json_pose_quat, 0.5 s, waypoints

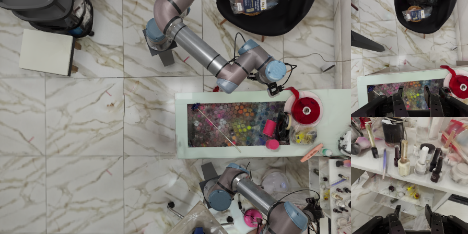R 519 -749 6, 63 -7 -77, -3 -100 6, 51. L 366 44 402, 0 0 -100, 91 -42 0, 43. Camera 0 10 1981, -4 0 -100, 94 -35 -4
{"right": {"position": [0.519, -0.749, 0.006], "rotation": [0.033, 0.941, -0.004, 0.336], "gripper": 0.051}, "left": {"position": [0.366, 0.044, 0.402], "rotation": [0.001, 0.842, 0.540, 0.000], "gripper": 0.043}}

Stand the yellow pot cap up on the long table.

{"right": {"position": [0.529, -0.756, -0.100], "rotation": [0.060, 0.905, -0.130, 0.402]}, "left": {"gripper": 0.044}}
